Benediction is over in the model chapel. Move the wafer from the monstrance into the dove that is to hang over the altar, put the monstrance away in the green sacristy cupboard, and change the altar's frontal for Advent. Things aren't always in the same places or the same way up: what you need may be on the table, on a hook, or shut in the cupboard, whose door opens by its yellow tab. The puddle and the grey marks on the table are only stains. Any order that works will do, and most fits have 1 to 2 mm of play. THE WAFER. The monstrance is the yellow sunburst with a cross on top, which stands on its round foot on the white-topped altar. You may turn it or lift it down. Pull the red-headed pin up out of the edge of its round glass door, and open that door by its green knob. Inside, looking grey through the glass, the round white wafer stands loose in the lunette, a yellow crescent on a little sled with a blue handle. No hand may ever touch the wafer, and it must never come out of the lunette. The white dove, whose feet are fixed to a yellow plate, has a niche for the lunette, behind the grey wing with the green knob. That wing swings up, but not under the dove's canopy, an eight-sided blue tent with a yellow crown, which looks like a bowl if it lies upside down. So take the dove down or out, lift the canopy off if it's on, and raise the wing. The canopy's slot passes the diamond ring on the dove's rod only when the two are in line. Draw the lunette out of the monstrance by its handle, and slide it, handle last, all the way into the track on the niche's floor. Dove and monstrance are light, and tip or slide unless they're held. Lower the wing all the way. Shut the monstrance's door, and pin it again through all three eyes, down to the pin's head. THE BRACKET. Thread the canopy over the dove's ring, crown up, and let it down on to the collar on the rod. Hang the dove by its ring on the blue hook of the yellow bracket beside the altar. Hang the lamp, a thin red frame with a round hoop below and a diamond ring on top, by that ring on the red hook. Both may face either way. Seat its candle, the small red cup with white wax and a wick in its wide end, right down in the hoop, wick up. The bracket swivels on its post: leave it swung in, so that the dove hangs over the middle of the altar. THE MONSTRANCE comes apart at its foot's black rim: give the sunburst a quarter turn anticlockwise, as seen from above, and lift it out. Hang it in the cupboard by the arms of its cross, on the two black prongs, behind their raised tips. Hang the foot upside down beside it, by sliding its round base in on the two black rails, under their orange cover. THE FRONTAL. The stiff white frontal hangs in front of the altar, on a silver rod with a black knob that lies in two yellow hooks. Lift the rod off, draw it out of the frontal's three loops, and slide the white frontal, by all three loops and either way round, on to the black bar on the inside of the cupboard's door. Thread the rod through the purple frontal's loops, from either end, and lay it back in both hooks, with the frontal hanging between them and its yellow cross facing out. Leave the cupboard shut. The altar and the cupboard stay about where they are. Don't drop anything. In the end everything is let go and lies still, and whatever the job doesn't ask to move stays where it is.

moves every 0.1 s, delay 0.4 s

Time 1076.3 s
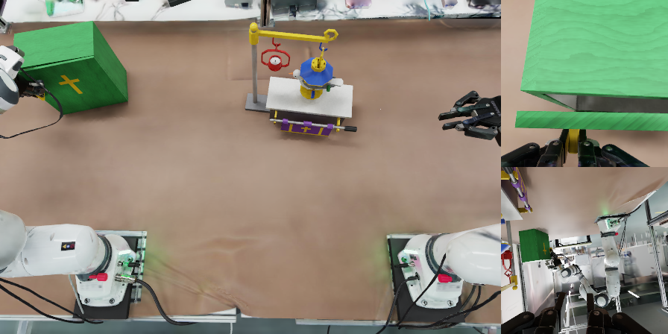C572 R615673334403521489508486401024e657600242 L312724389489594532597503524010e367600283

L501501506498504497490
L501501506499503497490
L501501506499503497490
L501501506499503497490
L501501506499503497490
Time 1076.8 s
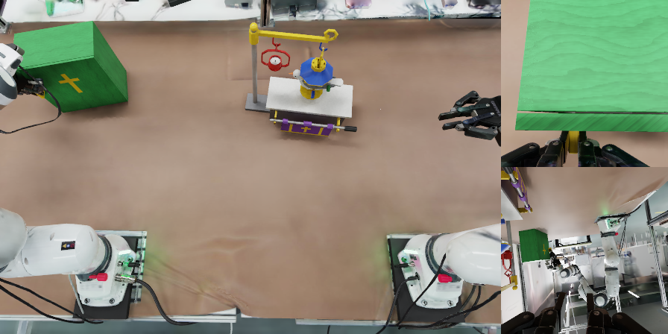C572 R615673334403521489508486401024e657600242 L312724390491594532598502520010e367600284

L501501506499503497490
L501501506499503497490
L501501506499503497490
L501501506499503497490
L501501506499503497490
L501501506499503497490
L501501506499503497490
L501501506499503497490
L501501506499503497490
L501501506499503498490
L501501506499503498490
L501501506499503498490
R500500500500500500540 L501501505499502498521
R500500500500500500540 L500501503499502499521
R500500500500500500540 L500500502500501499521
R500500500500500500540 L500499501500500500512
R500500500500500500535 L500495502
R500500500500500500523 L501493502
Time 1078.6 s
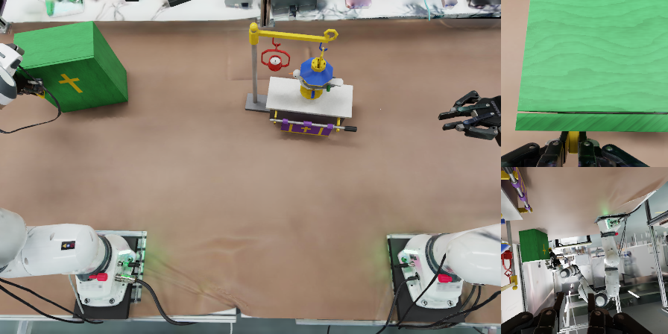C572 R615673334403521489508486401032e657600242 L312724390491595531598502520015e367600285

R500500500500500500511 L502489500
L503485499
L504479497
L504473495
L506464491
